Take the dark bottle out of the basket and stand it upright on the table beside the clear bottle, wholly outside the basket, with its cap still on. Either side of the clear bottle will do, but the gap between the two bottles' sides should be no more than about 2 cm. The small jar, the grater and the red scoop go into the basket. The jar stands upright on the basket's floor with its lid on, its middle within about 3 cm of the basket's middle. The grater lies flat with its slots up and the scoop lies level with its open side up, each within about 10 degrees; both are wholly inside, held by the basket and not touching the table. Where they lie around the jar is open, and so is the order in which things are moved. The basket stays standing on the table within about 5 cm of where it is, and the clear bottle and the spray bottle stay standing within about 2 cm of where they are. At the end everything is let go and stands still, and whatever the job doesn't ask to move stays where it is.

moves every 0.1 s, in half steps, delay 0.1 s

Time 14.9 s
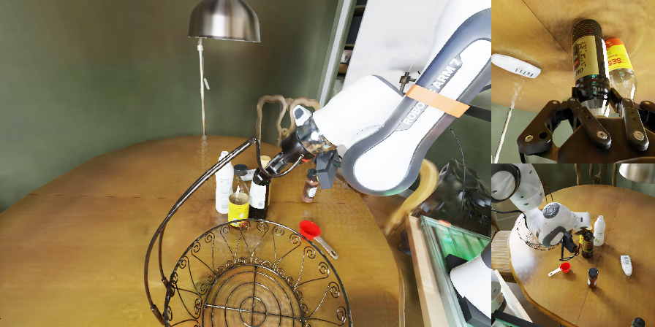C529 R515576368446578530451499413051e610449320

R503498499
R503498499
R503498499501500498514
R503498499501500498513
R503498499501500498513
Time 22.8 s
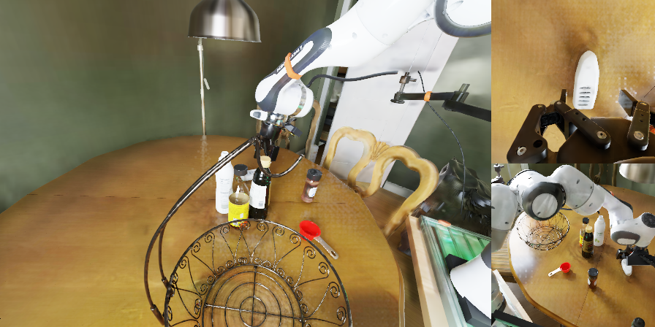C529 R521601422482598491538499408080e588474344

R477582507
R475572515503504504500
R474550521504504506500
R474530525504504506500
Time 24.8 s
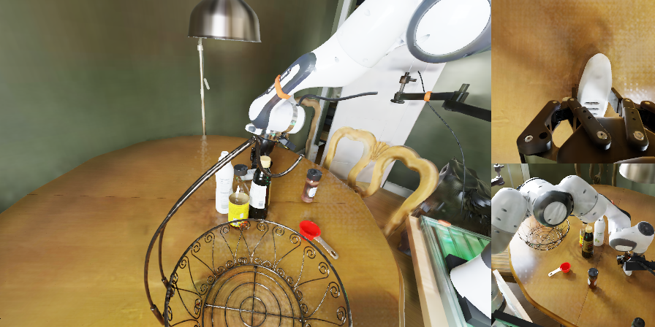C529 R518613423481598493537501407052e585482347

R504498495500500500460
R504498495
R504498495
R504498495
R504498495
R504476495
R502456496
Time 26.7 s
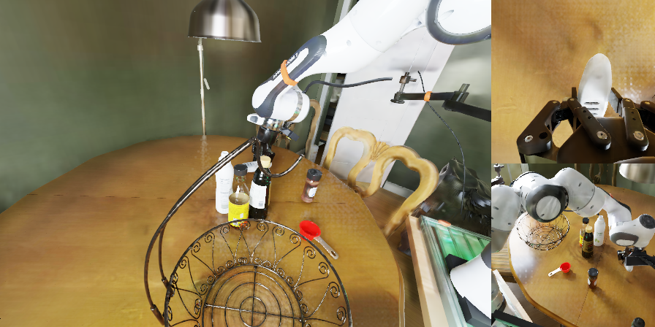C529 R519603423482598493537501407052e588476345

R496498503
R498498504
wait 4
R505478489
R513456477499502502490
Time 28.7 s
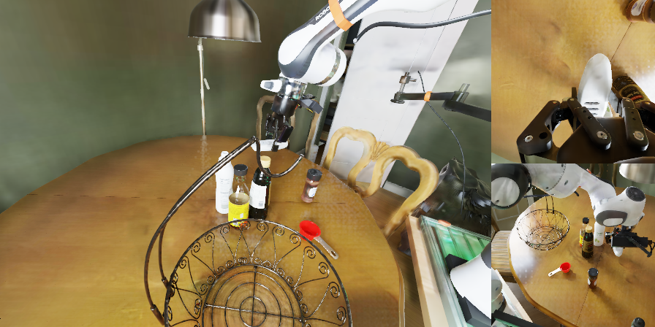C529 R528569404481598494532500405052e610451327

R527434415499502506490
R525436412499502506490
R520442408499502506490
R515448405
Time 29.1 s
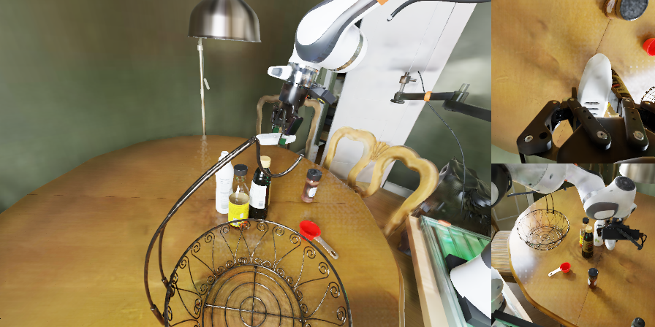C529 R530560395480598494531500405052e619447322

R506456399499500506490
R501464396499500506490
R496476394
R490484395
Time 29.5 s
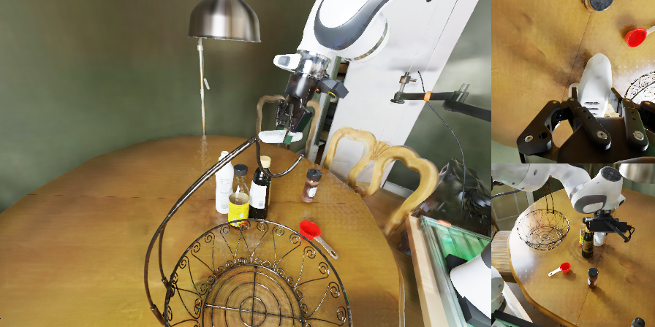C529 R530553380478597492531499405052e630443317

R485492397
R481498402502502505490
R476506406504504506490
R473512409506506505490
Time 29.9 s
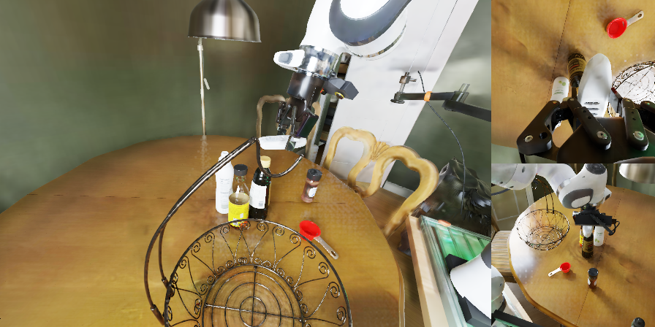C529 R528552366479597491531497405052e635442314

R471518413506506505490
R469522412506506505490
R467528416505504504490
R468532418505506504490
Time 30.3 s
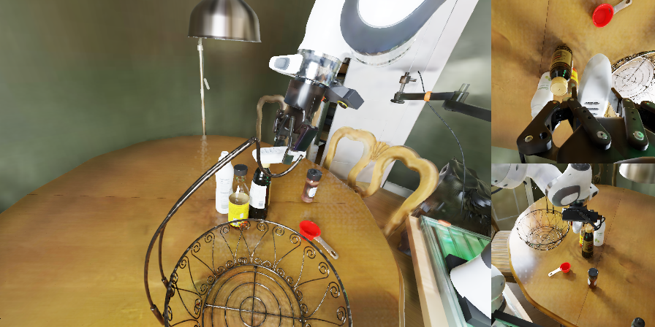C529 R524555351479598492528498404052e636442311

R467538422505506504490
R466544424505506504490
R466554428505506503490
R465560430505506503490
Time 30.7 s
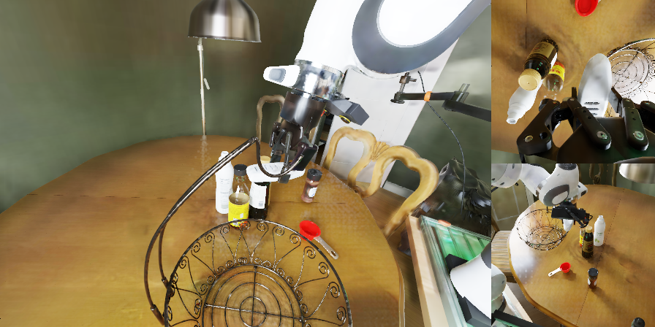C529 R521560338480598492526498403052e633442310

R465568434505506503490
R464572436505506503490
R467576440505506503490
R468580442505506503490
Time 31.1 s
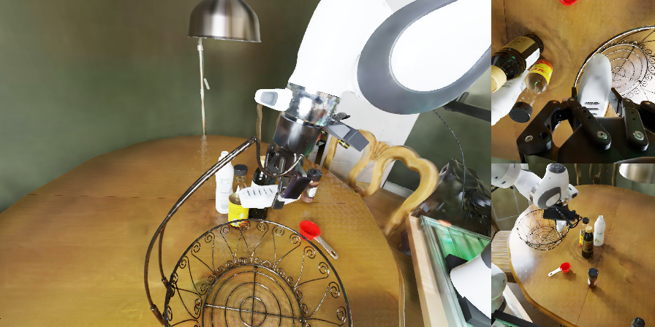C529 R518567329481598494523498403052e628443309

R471584446503504504490
R473586449503504504490
R476590453503504504490
R478592454503506504490
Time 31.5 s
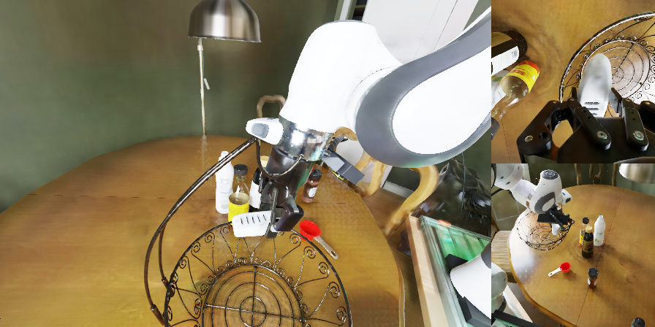C529 R515578321482598495521499402052e619445309

R479594457502506505490
R481596460502506505490
R484570473502504505490
R484566477
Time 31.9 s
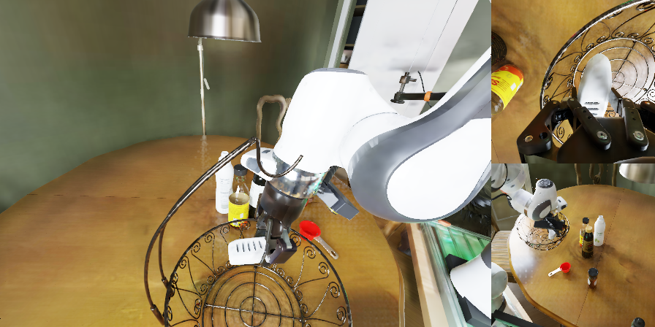C529 R514591315482598496519500402052e609449308

R485558480
R483552481500502504490
R483550481500504504490
R481546484499504506490
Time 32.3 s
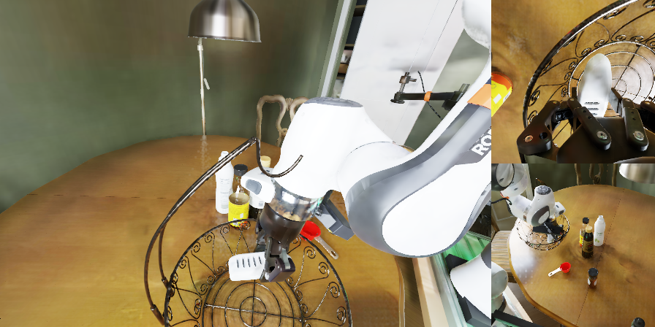C529 R515600312483599497518500402052e602452308

R480540486499504506490
R482536487499502506490
R483526490499502506490
R482524491499504506490
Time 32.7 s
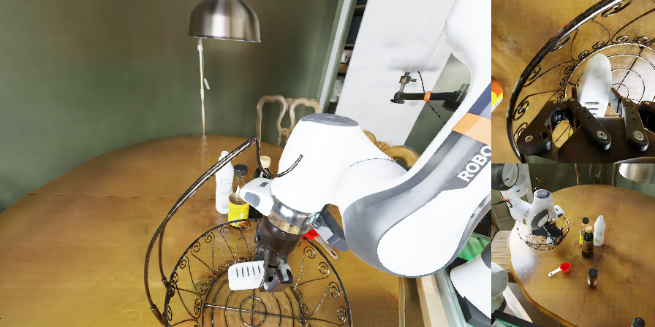C529 R514604311483599497518500402052e598454308

R482522491499504506490
R484524492499504506490
R485526490499504506490
R485522490499502506490
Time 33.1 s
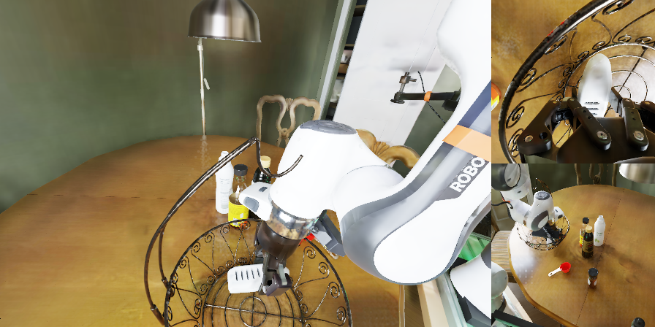C529 R514606311483598497518500402052e596456308

R486518491499502506490
R487514494499502506490
R489512495499504506490
R488510497499504506490
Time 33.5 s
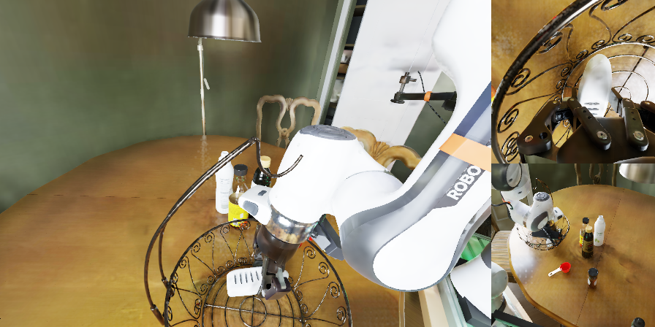C529 R514607310482598497518500402052e595456308

R488510497
R491510496
R493506497
R496502500
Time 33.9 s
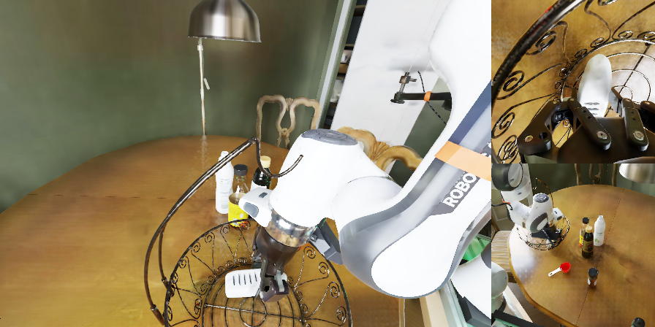C529 R513608310480598497516500401052e594457308

R496498503
R498496504
R499496502
hold
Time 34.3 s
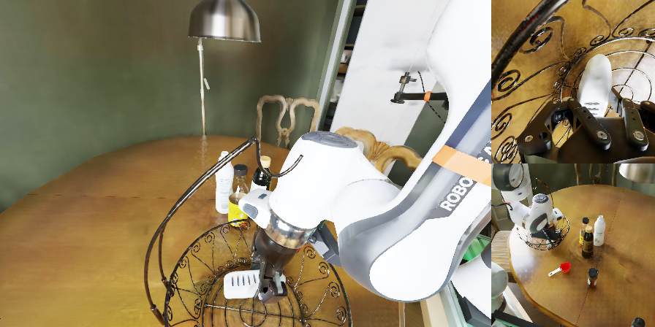C529 R512609309480598497516500401052e593458308

hold
hold
hold
hold
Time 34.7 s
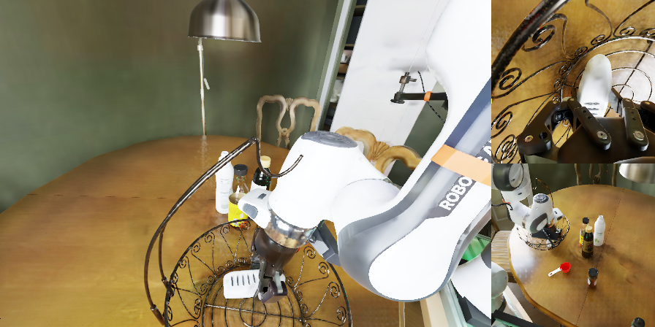C529 R512609310480598497516501401052e593458308

hold
hold
R503498499501500498514
R503498499501500498513
R503498499501500498513
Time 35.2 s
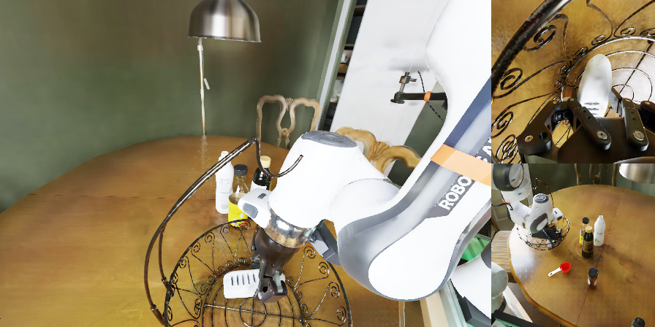C529 R512609310480598497516501401058e593458308

R503498499501500498506
hold
hold
hold
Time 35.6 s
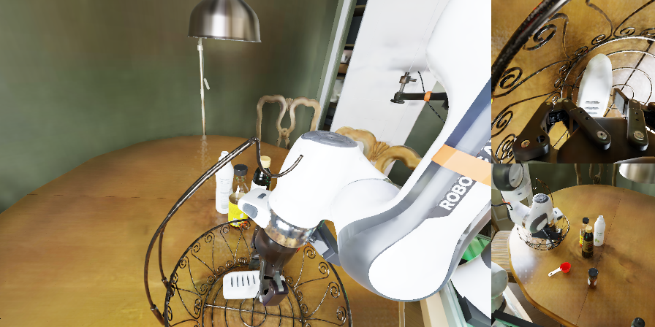C529 R512609310479598498517501401064e593458308

hold
hold
hold
hold
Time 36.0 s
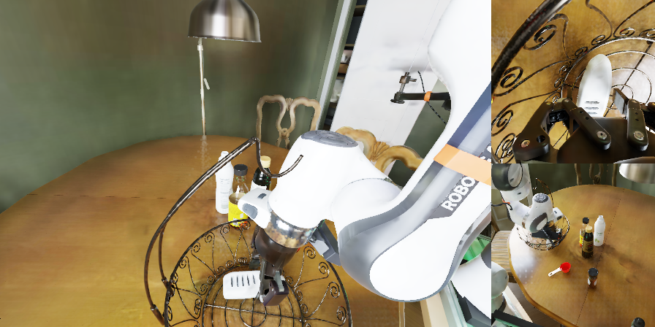C529 R512608310480598498517501401064e594457308

R505478503498492499500
R512454503498484499500
R519426507500474500500
R526408510500468500500
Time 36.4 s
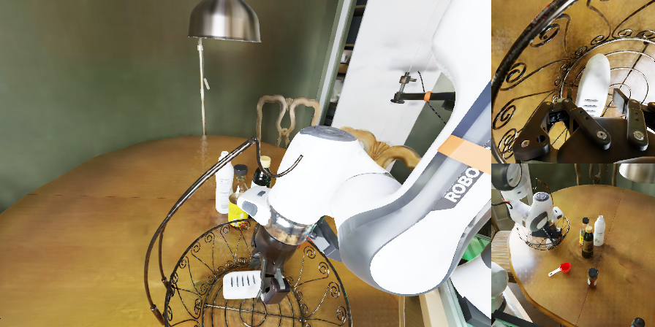C529 R512606309481598497520500402064e596456308

R538400514502462501500
R549400514502458501500
R558404519504452500516
R562410519504450500516
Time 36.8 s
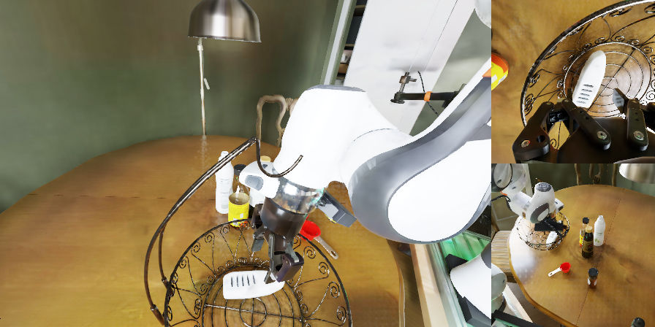C529 R516590312483598493539500408067e610448309

R568420524504448502513
R571430527505446503500
R576448536505444504500
R580462545505442504500
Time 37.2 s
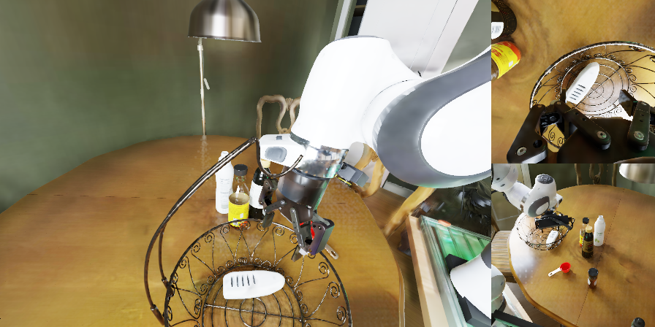C529 R523580315486599492559502419080e623444307

R581482557503444504500
R580494565501448503500
R574508571499452502500
R569518573498456499500
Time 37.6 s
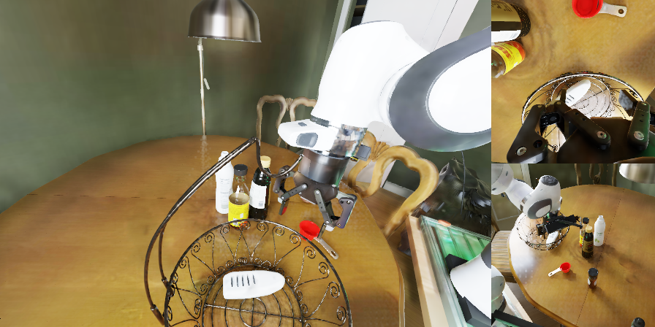C529 R534577323489599489579502438080e632442307

R561528571498458499500
R554536572498458499500
R549546573498456499500
R543556572499456497500
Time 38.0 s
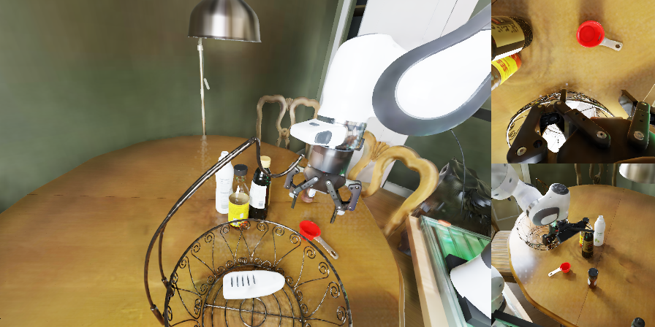C529 R544580333493599486590500455080e634442309

R529548556499466497500
R520552550500468496500
R513550546502466496500
R509546546504466497500
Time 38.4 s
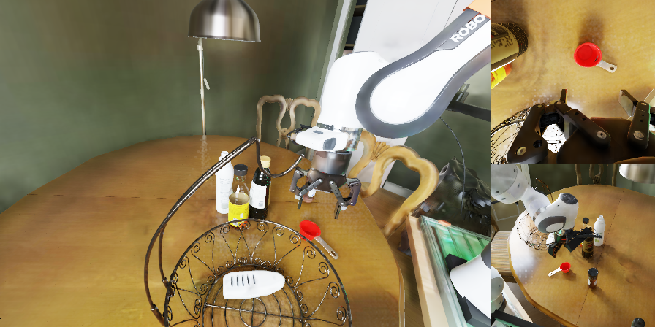C529 R550586340497599484596498471080e631443312

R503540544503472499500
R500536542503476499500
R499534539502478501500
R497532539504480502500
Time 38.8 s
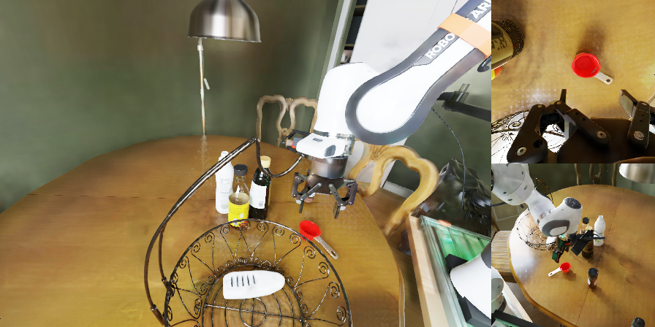C529 R553590344501599483598497483080e626444314

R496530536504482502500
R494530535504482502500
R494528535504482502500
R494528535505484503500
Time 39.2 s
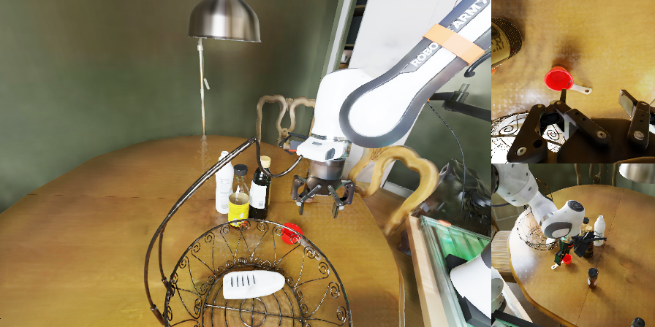C529 R554592346502598483599496490080e623444315

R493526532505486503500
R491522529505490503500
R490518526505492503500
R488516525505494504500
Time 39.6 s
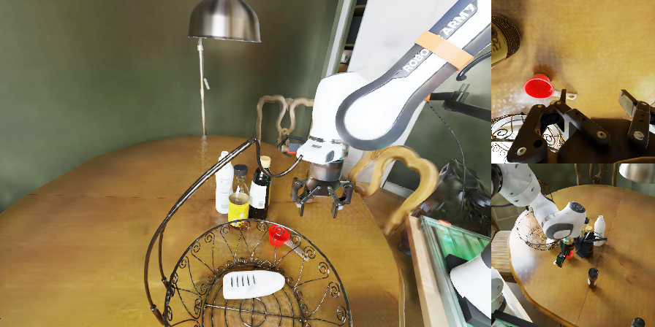C529 R554594347504598483600495495080e621445316

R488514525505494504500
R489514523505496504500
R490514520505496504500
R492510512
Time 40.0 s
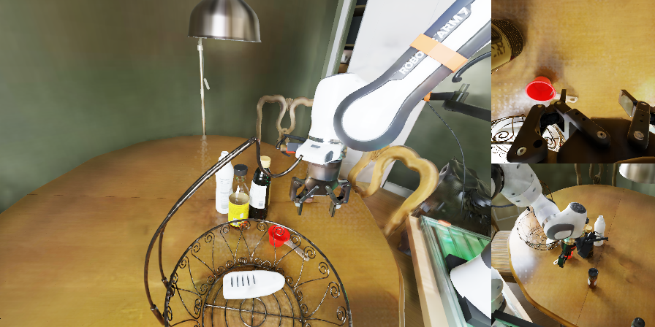C529 R554595349503599484600496496080e620445317

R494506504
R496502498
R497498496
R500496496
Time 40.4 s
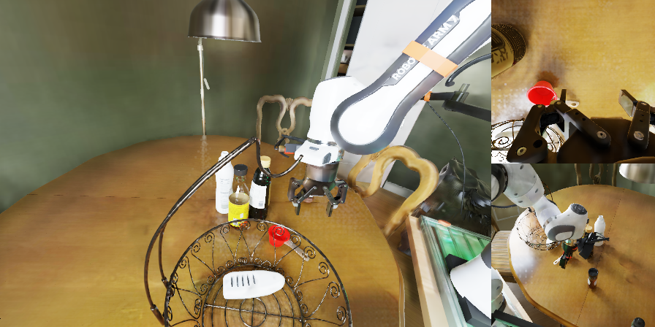C529 R553596350502599485600497498080e619446317

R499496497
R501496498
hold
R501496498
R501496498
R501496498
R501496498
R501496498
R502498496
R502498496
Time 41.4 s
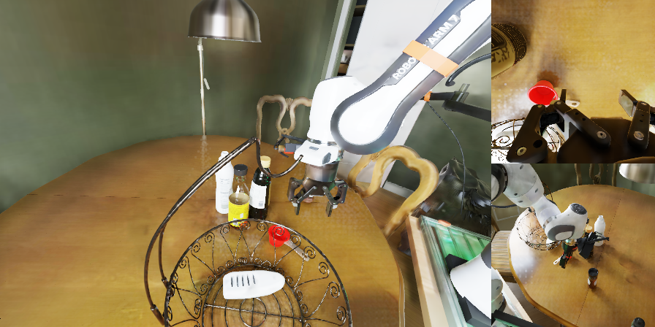C529 R553596350502599485600498498080e619446317

R502500496
R504500497
R504500497
R504500497
R502500496501514498500
R499500497501528498500
R495498497503542499500
R492498498504550500500
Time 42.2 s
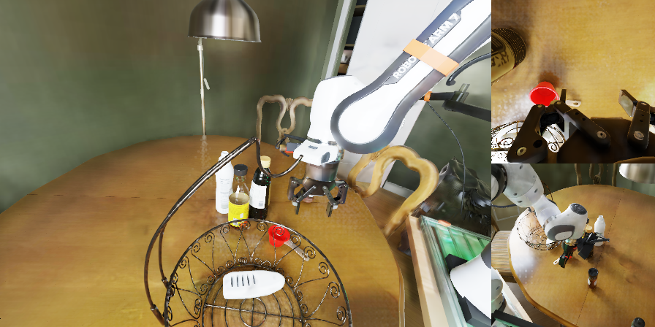C529 R552596350501599485599497487080e619446317

R490498497507552499500
R490498497507554499500
R488498497507556499500
R488498497505556498500
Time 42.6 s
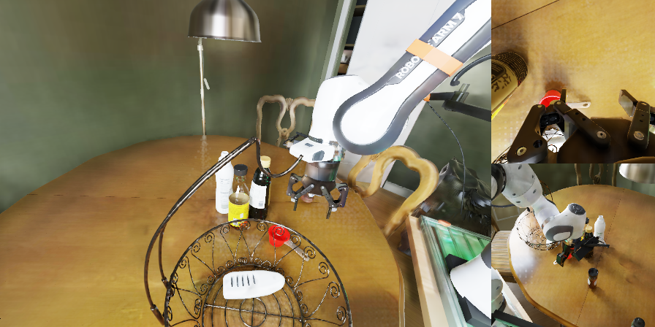C529 R551596351498599488592497462080e620445317

R487498494505556498500
R487498494505556498500
R487498494504556497500
R487498494504556497500
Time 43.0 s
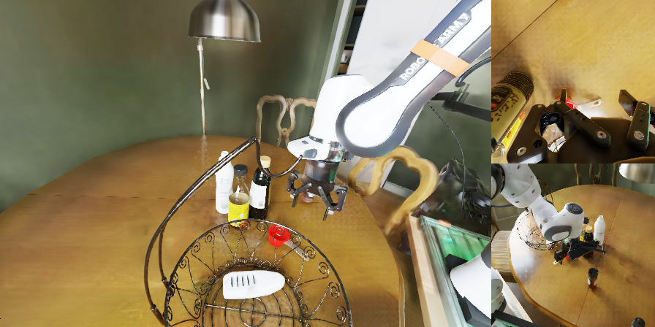C529 R550595351497599490580496440080e620445316

R487498496504556497500
R487498496504556497500
R487498496504554497500
R488498497502554496500
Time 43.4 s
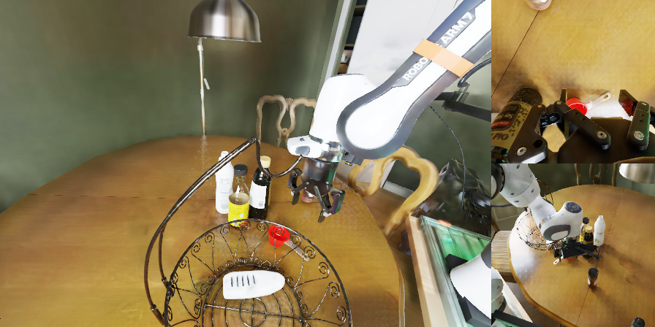C529 R548595350495599491557495418080e620445316

R488500497502554496500
R486500498501554498500
R484500497501554498500
R484500497501554498500
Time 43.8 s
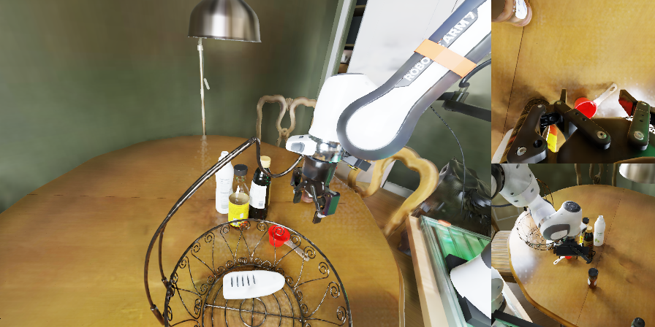C529 R547594350494600492532494406080e620445316

R482500496499556497500
R482500496498556499500
R480500495498556499500
R478500496499556497500
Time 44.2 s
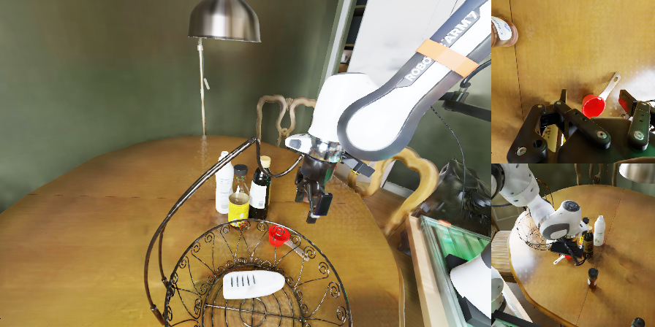C529 R546594350493599492505493400080e620445316

R478502496502556496500
R476502495502554496500
R477502498503554495500
R478502500502552492500
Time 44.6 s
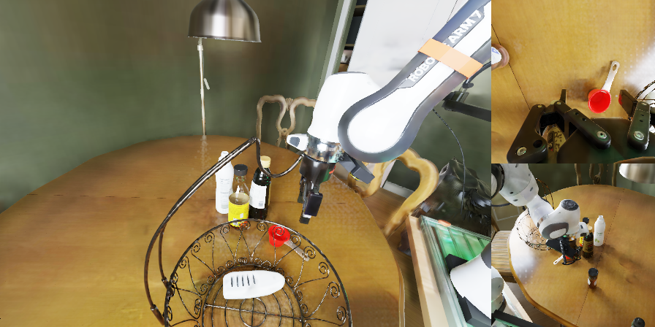C529 R544593349492599493476492403080e620445315

R477504502503552490500
R476504504503552488500
R477506502502554486500
R479510503499554484500
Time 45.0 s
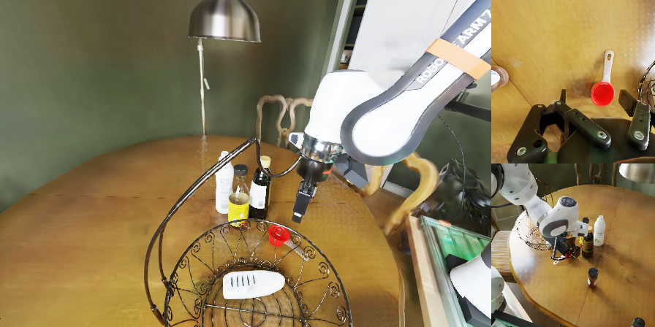C529 R541592348493600496451493413080e619445315

R479512503498554481500
R480514506498552481500
R478516505496552480500
R477516502496552480500
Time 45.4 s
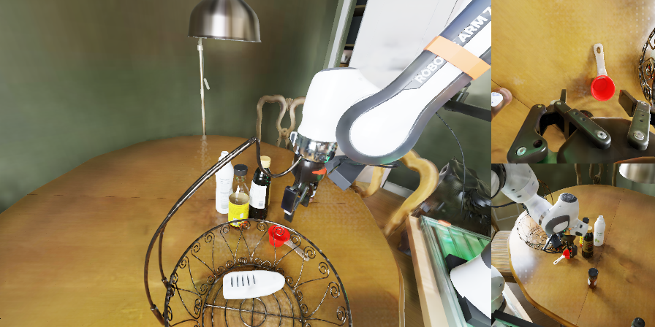C529 R539592347497600494428494430080e617446315

R475518501496552480500
R473518500496552480500
R470520499493552481500
R470522499493548481500
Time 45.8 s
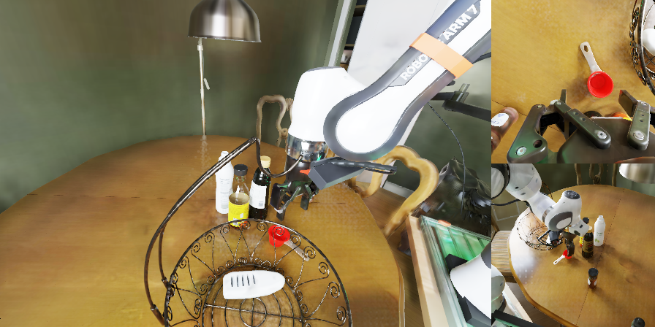C529 R536592346500600492414496449080e614447316

R472520498494538484500
R475522497495530487500
R478520496496526489500
R478520496496524489500
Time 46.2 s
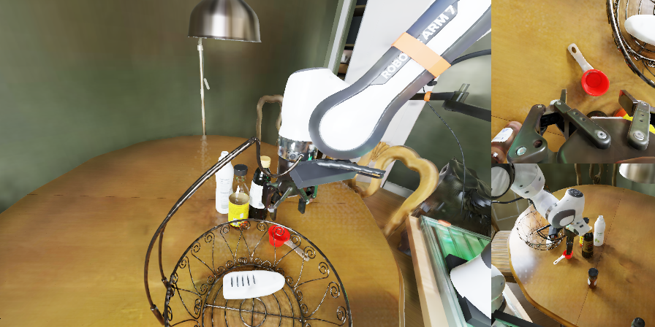C529 R533593345502599489405499467080e610449316

R478520494496522489500
R478520494496522489500
R482518496498516490500
R487516498497510492500
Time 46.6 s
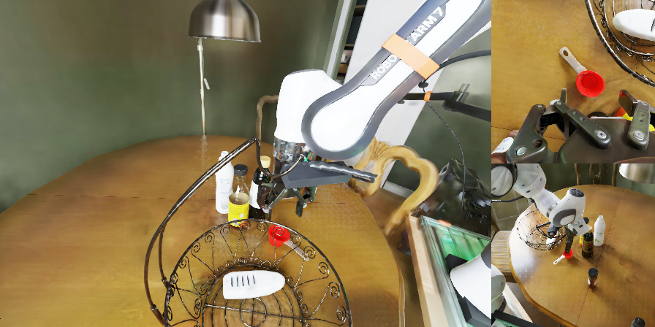C529 R531594344502599487403499476080e609449316

R493516501497506492500
R495514502499504493500
R496514503499502493500
R496512503499502493500
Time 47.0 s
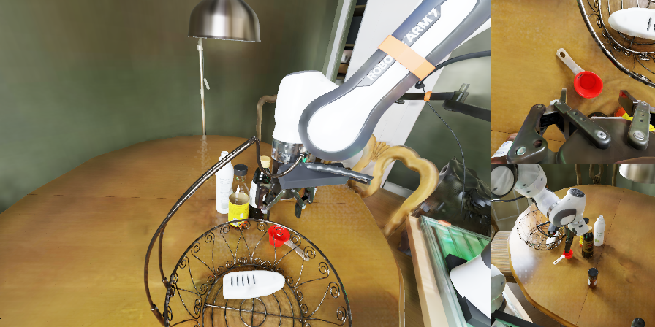C529 R530595343502599487402499478080e607450316

R496512503499502493500
R496510503
R496506503
hold
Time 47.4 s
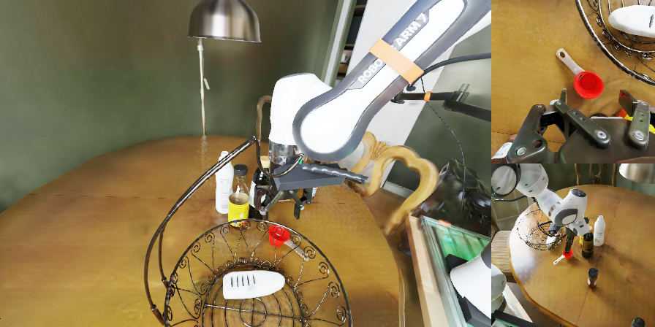C529 R530596344505599486402502479080e606451317

hold
R502496501
R503496499
R503496499
R503496499
R503496499
R503496499
R503496499
R503496499
R503496499
R503496499
R504498500
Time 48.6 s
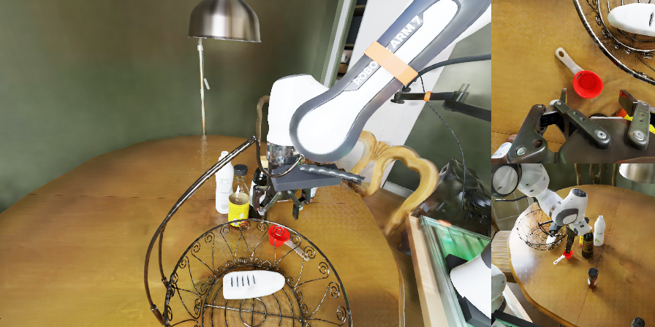C529 R529596344505599486402502479080e605451317

R504500500
R504500500
R504502500
R504502500
R506526496
R508550493
